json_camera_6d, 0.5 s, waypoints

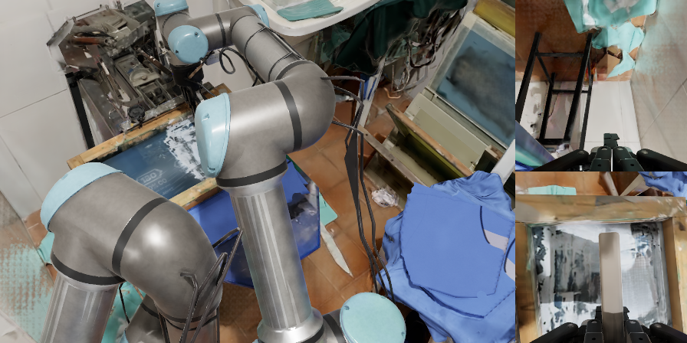R -154 -143 1326, 13 75 65, 49 52 -70, 19. L -292 190 1222, -46 -15 87, -81 47 -35, 1. Camera 1081, 0 -59 -81
{"right": {"position": [-0.154, -0.143, 1.326], "rotation": [0.862, -0.410, 0.298, 0.490, 0.521, -0.699], "gripper": 0.019}, "left": {"position": [-0.292, 0.190, 1.222], "rotation": [0.362, 0.868, 0.340, -0.809, 0.474, -0.349], "gripper": 0.001}}

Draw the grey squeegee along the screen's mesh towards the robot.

{"right": {"position": [-0.155, -0.140, 1.328], "rotation": [0.861, -0.412, 0.300, 0.491, 0.517, -0.701], "gripper": 0.000}, "left": {"position": [-0.292, 0.190, 1.222], "rotation": [0.363, 0.867, 0.340, -0.809, 0.475, -0.347], "gripper": 0.000}}
